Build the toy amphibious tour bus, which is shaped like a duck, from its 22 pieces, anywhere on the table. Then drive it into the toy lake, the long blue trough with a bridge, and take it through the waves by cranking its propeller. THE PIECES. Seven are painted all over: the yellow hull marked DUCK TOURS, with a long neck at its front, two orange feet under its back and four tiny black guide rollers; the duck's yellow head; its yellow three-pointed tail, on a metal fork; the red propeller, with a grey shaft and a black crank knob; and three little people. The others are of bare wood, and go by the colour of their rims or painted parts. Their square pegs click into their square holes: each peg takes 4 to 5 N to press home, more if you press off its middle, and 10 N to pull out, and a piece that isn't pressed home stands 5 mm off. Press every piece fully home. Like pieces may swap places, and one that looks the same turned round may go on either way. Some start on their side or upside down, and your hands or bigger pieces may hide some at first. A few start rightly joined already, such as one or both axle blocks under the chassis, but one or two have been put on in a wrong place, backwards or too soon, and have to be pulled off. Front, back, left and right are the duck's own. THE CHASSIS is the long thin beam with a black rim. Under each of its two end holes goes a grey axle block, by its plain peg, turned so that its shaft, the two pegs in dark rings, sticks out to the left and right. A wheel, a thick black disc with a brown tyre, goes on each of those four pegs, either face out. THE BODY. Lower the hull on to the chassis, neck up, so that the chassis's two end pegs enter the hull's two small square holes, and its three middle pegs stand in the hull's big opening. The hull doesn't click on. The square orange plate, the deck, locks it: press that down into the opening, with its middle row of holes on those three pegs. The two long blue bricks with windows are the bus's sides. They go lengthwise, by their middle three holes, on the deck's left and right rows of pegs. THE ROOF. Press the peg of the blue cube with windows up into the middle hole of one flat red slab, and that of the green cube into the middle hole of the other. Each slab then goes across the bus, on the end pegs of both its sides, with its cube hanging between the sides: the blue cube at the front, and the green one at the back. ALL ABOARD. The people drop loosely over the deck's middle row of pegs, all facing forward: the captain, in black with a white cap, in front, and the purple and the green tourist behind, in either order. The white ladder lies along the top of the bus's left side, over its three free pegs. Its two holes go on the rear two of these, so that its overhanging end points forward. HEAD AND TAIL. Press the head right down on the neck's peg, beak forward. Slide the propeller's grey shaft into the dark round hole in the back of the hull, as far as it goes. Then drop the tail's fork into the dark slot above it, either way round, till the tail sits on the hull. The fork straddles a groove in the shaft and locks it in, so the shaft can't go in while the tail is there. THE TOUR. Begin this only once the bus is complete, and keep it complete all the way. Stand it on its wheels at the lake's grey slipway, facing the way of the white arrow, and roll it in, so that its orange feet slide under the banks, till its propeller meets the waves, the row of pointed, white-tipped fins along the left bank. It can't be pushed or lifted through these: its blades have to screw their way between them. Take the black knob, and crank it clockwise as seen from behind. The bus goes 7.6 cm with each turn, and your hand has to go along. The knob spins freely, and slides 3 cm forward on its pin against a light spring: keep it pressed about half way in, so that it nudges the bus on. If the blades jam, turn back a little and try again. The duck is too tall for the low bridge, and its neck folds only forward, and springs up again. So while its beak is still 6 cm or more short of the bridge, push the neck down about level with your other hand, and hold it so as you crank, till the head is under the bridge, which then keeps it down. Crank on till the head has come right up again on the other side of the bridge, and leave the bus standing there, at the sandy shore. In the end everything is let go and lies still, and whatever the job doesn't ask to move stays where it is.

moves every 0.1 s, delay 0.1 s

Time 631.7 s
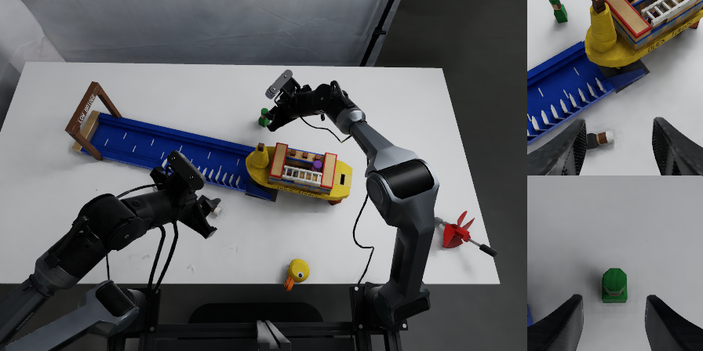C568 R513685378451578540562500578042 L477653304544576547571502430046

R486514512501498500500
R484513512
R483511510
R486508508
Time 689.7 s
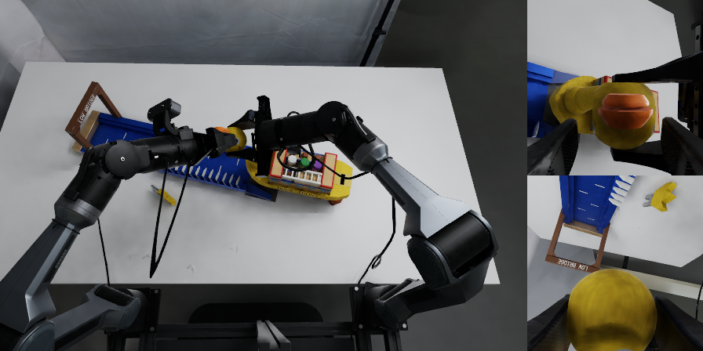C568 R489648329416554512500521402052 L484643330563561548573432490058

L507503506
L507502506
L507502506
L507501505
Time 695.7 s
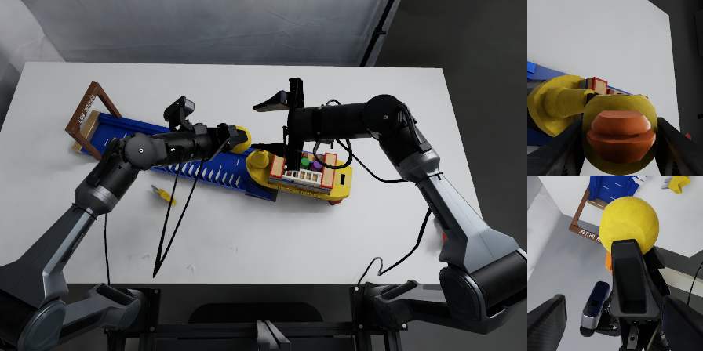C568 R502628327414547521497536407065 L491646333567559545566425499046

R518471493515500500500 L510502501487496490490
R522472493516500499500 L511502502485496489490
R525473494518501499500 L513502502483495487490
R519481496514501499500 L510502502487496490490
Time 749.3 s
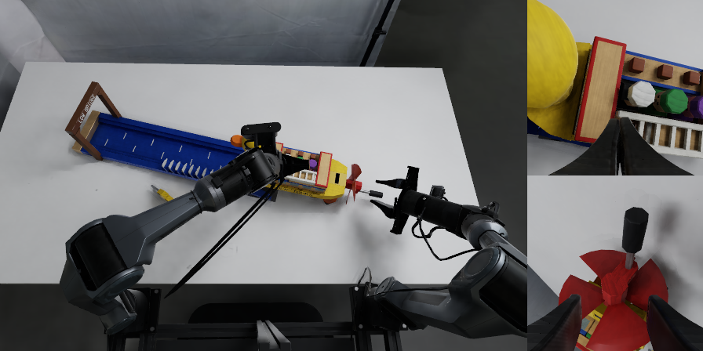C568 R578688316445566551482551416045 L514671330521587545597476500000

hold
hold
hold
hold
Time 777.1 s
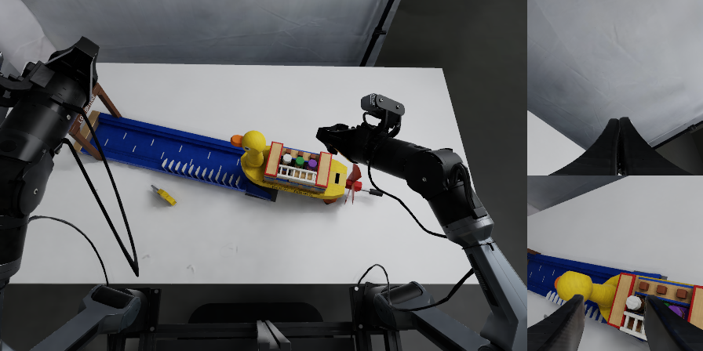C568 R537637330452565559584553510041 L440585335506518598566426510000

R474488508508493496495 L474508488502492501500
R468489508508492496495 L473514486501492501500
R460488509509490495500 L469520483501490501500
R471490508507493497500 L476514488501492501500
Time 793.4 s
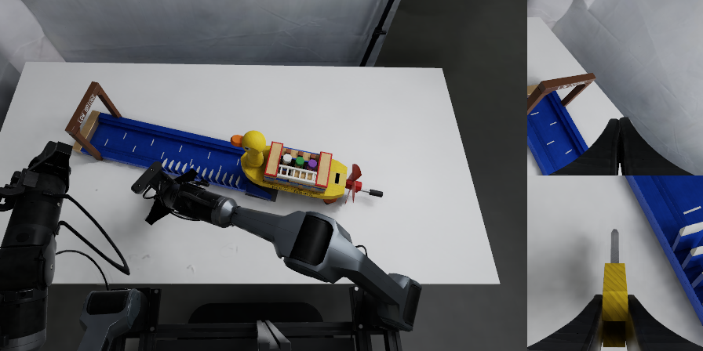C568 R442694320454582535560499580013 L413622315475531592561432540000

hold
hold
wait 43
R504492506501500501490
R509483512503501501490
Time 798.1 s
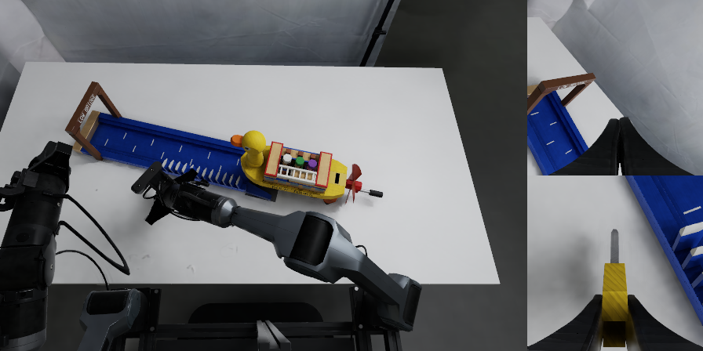C568 R442694320454582535560499580014 L413622315475531592561432540000

R516469521505502502490
R523460529506503503490
R530454534508503502490
R534451535509504502490
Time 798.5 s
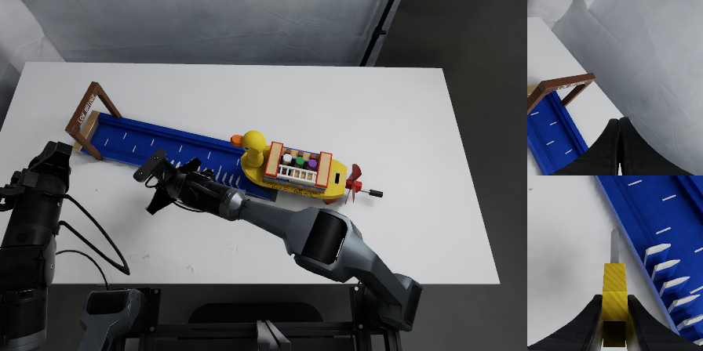C568 R446683325451578539562499579014 L413622315475531592561432540000

R536450533509504502490
R537451531509504501490
R539451529510503501490
R540452527510503501490
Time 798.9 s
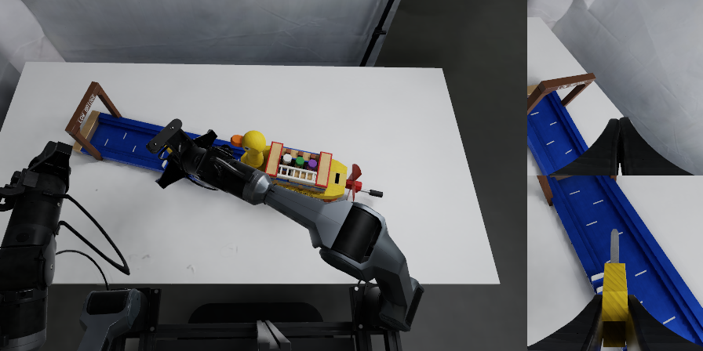C568 R456664335450572548566496575014 L413622315475531592561432540000

R542452524510504501490
R542451522510504501490
R543451519511504501490
R544451517511504501490
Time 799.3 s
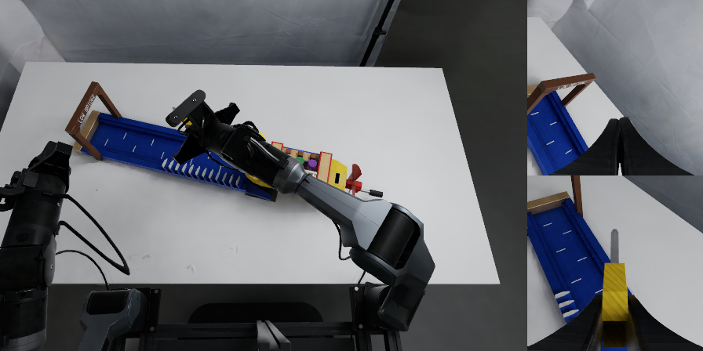C568 R468646343449564558570491571014 L413622315475531592561432540000

R545451514512504501490
R545451513512504501490
R546452510513504501490
R546451507513504501490
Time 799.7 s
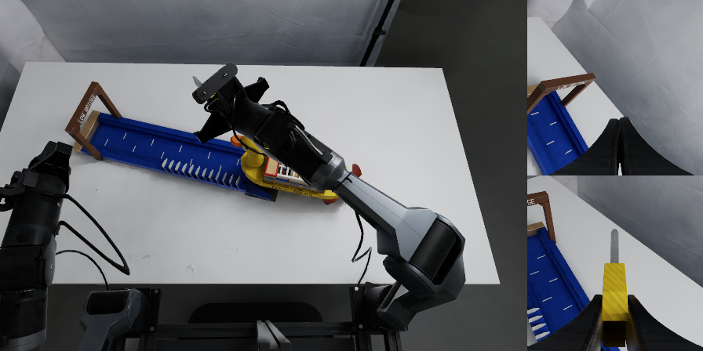C568 R482628347450554568573486566014 L413622315475531592561432540000

R545451504513504501490
R544450502514504501490
R545450498515504501490
R545451496515504501490
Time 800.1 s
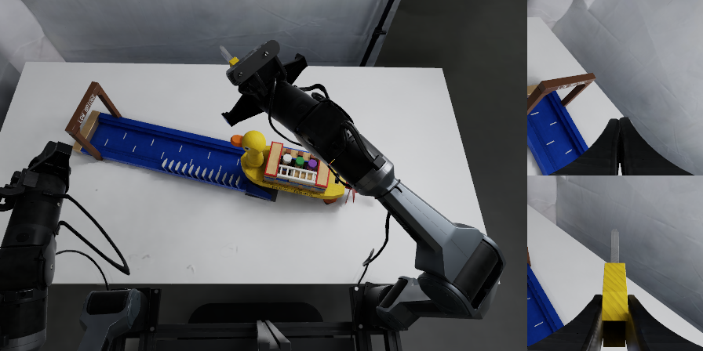C568 R497610347452542577577480560014 L413622315475531592561432540000

R544450493516504501490
R544450491516504501490
R543450487516504500490
R543451485517504500490
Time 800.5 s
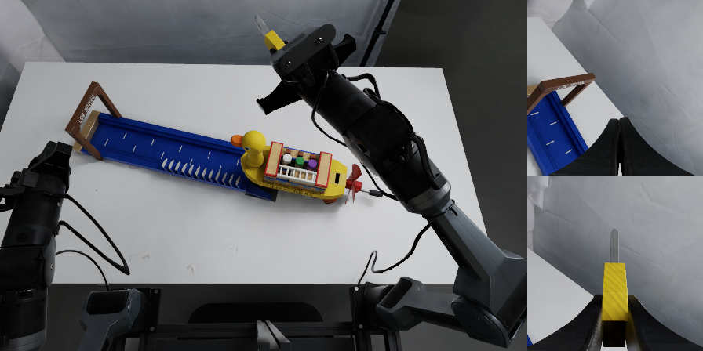C568 R513593344454528585581473552014 L413622315475531592561432540000

R542452481517504500490
R541453479517504500490
R540454476518504499490
R539455474518504499490
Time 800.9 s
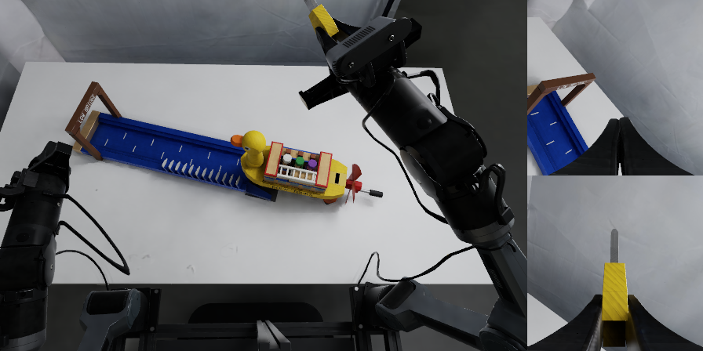C568 R527576336458511590584467543014 L413622315475531592561432540000

R538457471518504499490
R538457469519504499490
R536459466519504498490
R535460464519504498490
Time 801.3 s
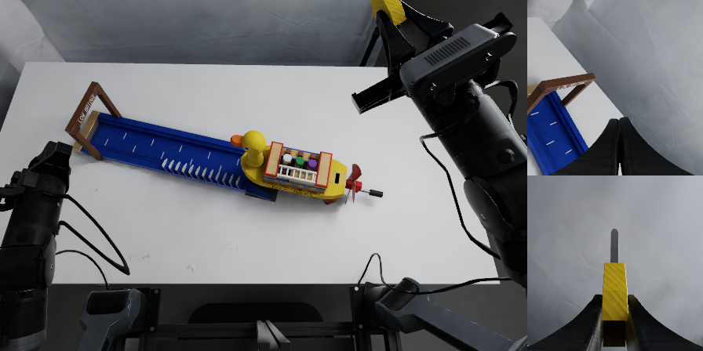C568 R541560325462492592586461532014 L413622315475531592561432540000

R533462462519504498490
R532463461519504498490
R526469464517503498490
R521474468515503498490
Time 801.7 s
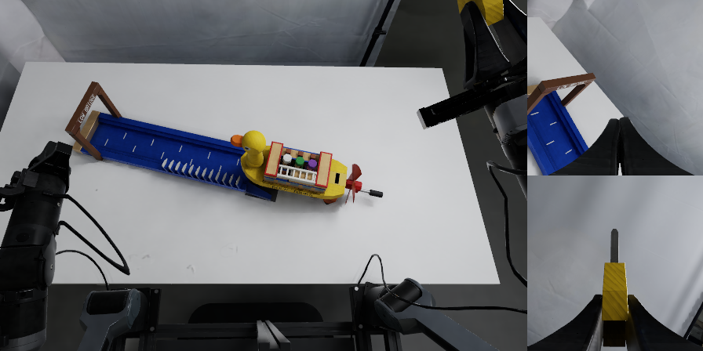C568 R554547311466472590587455519013 L413622315475531592561432540000

R518477471514502498490
R516479471513504498490
R509486482509503498490
R503493493505501499490
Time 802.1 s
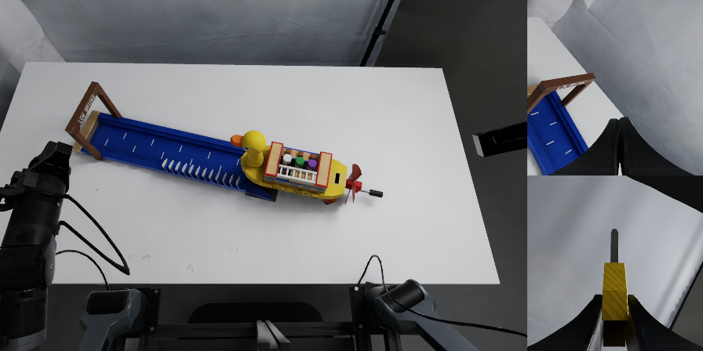C568 R562539298469459586587452508013 L413622315475531592561432540000

R499498503
R498500505
R498500505
R498500505
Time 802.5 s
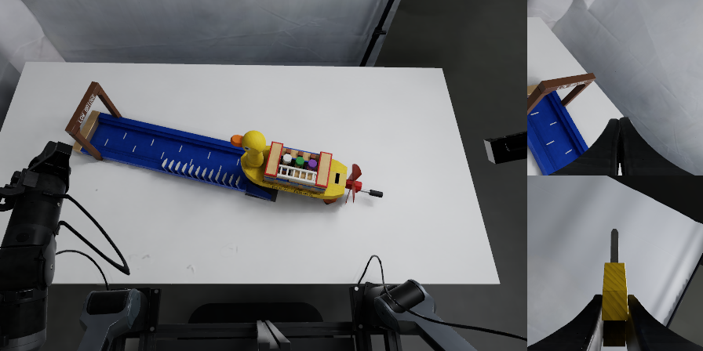C568 R563538297470457585587452506013 L413622315475531592561432540000

R498500505
R498500505
R498500505
R498500505
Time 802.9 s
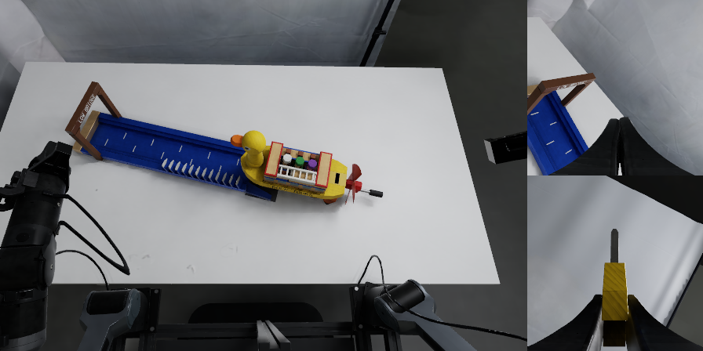C568 R563538297470457585587452506013 L413622315475531592561432540000

R498500505
R498501505
R497502505
R498503505
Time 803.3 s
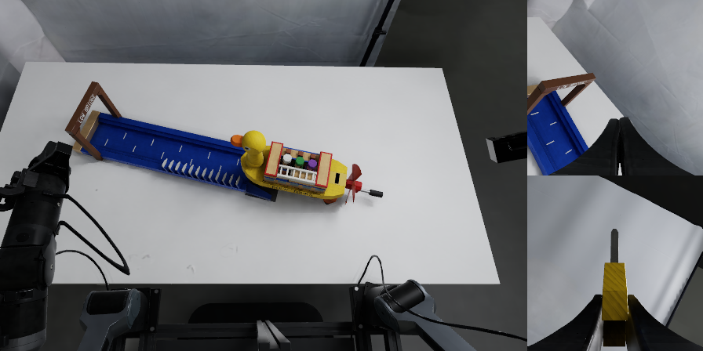C568 R563537296470455584587452505014 L413622315475531592561432540000

R498503506
R498503505
R498503505
R498503505
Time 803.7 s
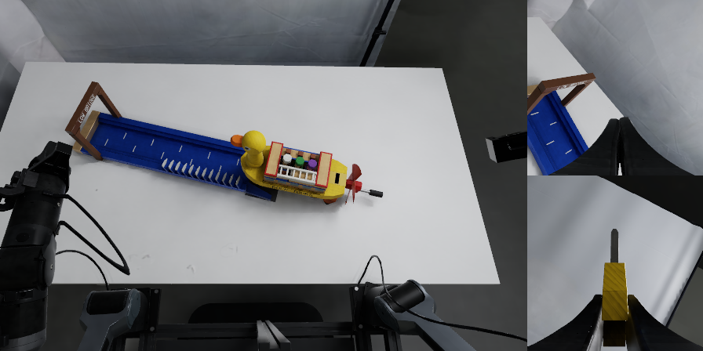C568 R563537296470455584587452505014 L413622315475531592561432540000

R498503505
R498503505
R498502505
R498502505
R498502505
R498502504
R498502505
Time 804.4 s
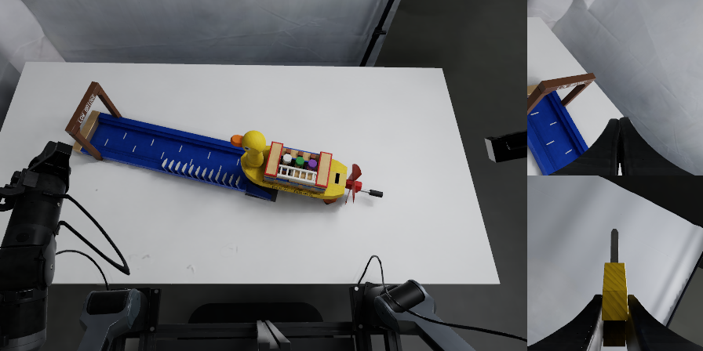C568 R563537297470455584587452505014 L413622316475531592561432540000

R498502505
R497505508498501497490
R493514517496503492490
R487529530493505485490
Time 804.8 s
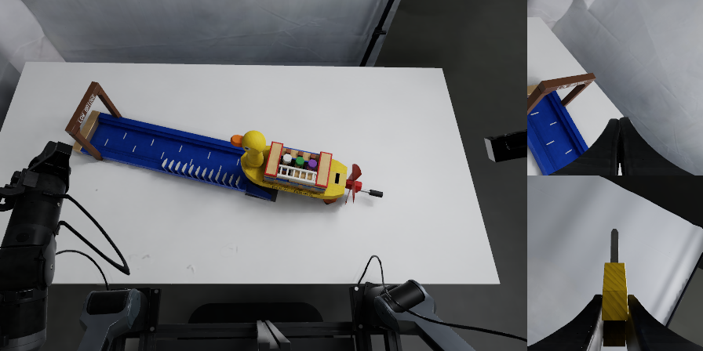C568 R563537297470455584587451505014 L413622316475531592561432540000

R480547544489508476490
R474565555486509466490
R471581561484510458490
R469594560484509451490
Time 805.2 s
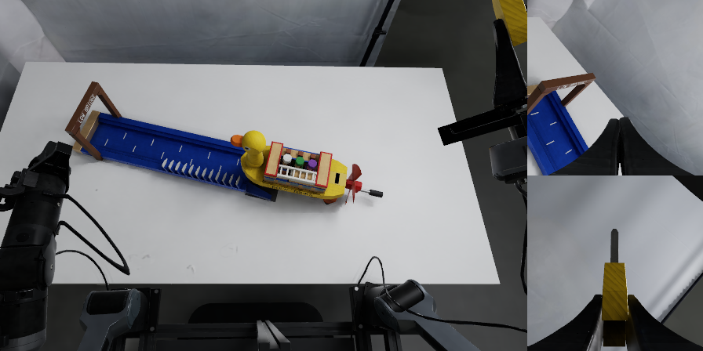C568 R556550309467472590571430504014 L413622316475531592561432540000

R470605555483507446490
R473611548484504441490
R478615539484500438490
R483616529485496436490
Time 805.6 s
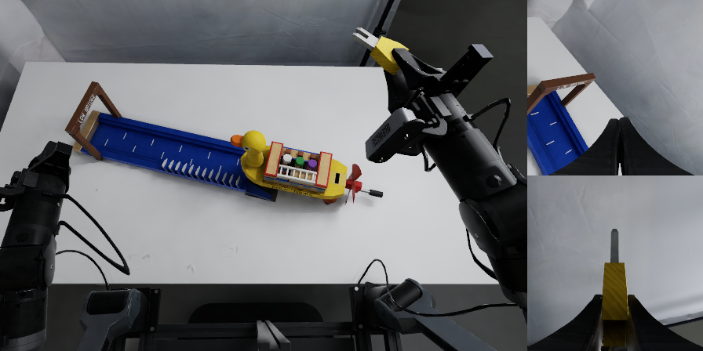C568 R545583327467508594520403515014 L413622316475531592561432540000

R489613519486492436490
R495608510487489438490
R501596502488486442490
R505585497489485447490
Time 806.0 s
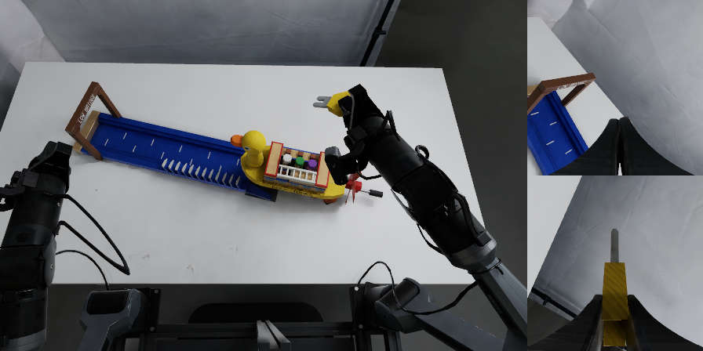C568 R539621334476544587451418528014 L413622316475531592561432540000

R508573494490485452490
R509559492491487460490
R509544493493490468490
R508528495495493479490
